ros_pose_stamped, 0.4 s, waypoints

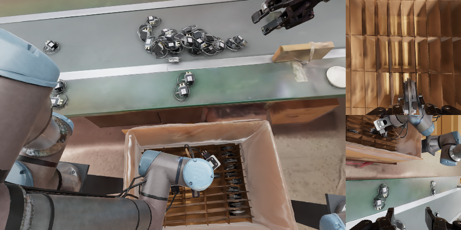R 444 -100 390, -13 69 -71, -12 70 70, 52. L 81 22 -42, 0 0 -100, 98 21 0, 23. Camera 50 52 737, 35 10 -93, 12 -99 -6
right_pose: {position: {x: 0.4440, y: -0.1005, z: 0.3902}, orientation: {x: 0.082, y: -0.921, z: -0.379, w: 0.035}}
right_gripper: {position: 0.0522}
left_pose: {position: {x: 0.0814, y: 0.0219, z: -0.0422}, orientation: {x: 0.628, y: 0.778, z: 0.001, w: 0.000}}
left_gripper: {position: 0.0234}

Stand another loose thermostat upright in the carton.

right_pose: {position: {x: 0.4437, y: -0.1012, z: 0.3904}, orientation: {x: 0.082, y: -0.920, z: -0.381, w: 0.034}}
left_pose: {position: {x: 0.0843, y: 0.0222, z: -0.0591}, orientation: {x: 0.628, y: 0.778, z: 0.000, w: 0.000}}
left_gripper: {position: 0.0000}
